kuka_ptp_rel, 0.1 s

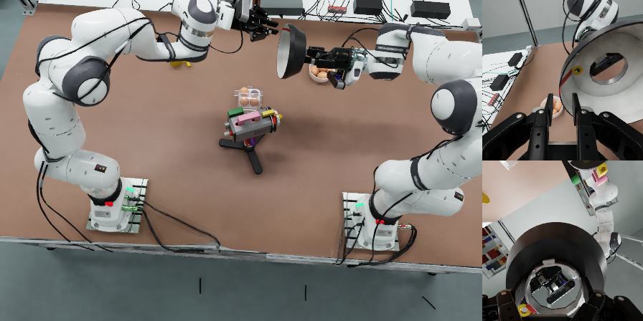R joints -21 6 32 -135 98 93 70, 454 -165 379, -7 99 12, -85 -12 51, 78. L joints -10 20 -34 -100 -79 147 114, 536 -65 414, 10 -93 -36, -99 -5 -16, 27. Camera -302 10 1276, 36 1 -93, 6 -100 1

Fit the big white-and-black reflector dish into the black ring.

R: GRIP(37.6)
